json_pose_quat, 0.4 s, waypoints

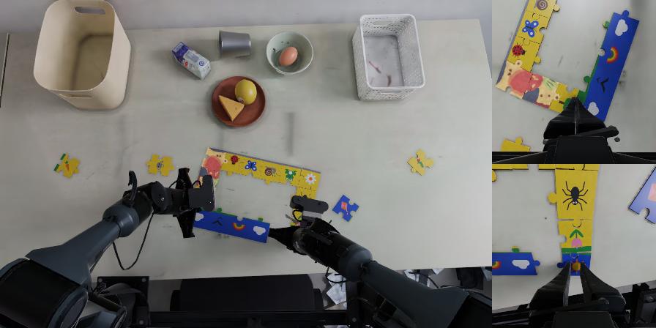R 136 -128 23, -2 0 -100, -23 -97 0, 16. L 229 119 15, 5 -35 -94, -100 -10 -1, 0. Camera 156 7 834, 21 -1 -98, -1 -100 0
{"right": {"position": [0.136, -0.128, 0.023], "rotation": [0.001, -0.993, 0.116, 0.009], "gripper": 0.016}, "left": {"position": [0.229, 0.119, 0.015], "rotation": [0.116, 0.728, -0.662, 0.137], "gripper": 0.000}}

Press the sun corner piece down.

{"right": {"position": [0.136, -0.129, 0.018], "rotation": [0.000, -0.993, 0.117, 0.011]}, "left": {"position": [0.225, 0.121, 0.011], "rotation": [0.116, 0.726, -0.666, 0.125]}}
